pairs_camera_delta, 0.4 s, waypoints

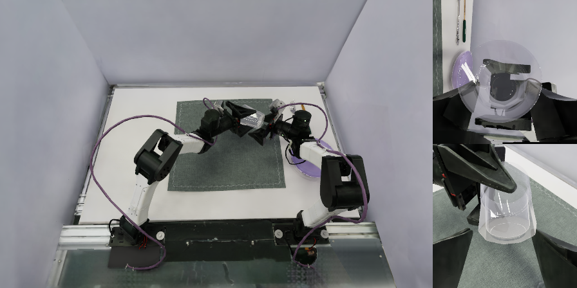R 168 -79 977, -81 -37 45, 57 -67 47, 91. L 143 -103 974, 85 -42 32, -5 -66 -75, 76. Camera 957, 0 -51 -86

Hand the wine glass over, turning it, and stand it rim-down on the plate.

R: position x=-6 y=-24 z=-6 rotation rx=+3.7 ry=+0.5 rz=+0.9 grip=+1 | L: position x=+0 y=+0 z=+0 rotation rx=+0.0 ry=+0.0 rz=-0.1 grip=-7
